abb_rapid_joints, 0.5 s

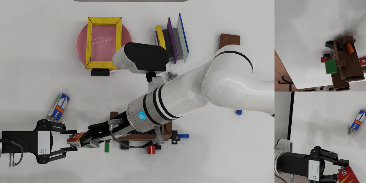R joints 63 93 -131 -81 -79 -58 -141, 265 92 239, -18 64 -74, 20 -71 -67, 28. L joints -11 -81 115 65 51 72 117, 269 148 187, 9 -88 -46, 99 4 11, 28. Camera 165 5 950, 27 0 -96, 0 -100 0
T_ROB_R: MoveAbsJ [62.7,92.6,-130.8,-81.2,-78.5,-58.4,-141.2], vmax, fine, tool0;
T_ROB_R: g_MoveTo 27.9;
T_ROB_L: MoveAbsJ [-11.0,-81.3,115.4,65.2,51.4,72.1,117.3], vmax, fine, tool0;
T_ROB_L: g_MoveTo 28.2;

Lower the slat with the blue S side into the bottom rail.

T_ROB_R: MoveAbsJ [62.8,92.6,-130.6,-80.9,-78.3,-58.7,-141.3], vmax, fine, tool0;
T_ROB_R: g_MoveTo 0.0;
T_ROB_L: MoveAbsJ [-11.0,-81.5,115.4,64.9,51.4,72.2,117.5], vmax, fine, tool0;
T_ROB_L: g_MoveTo 39.6;
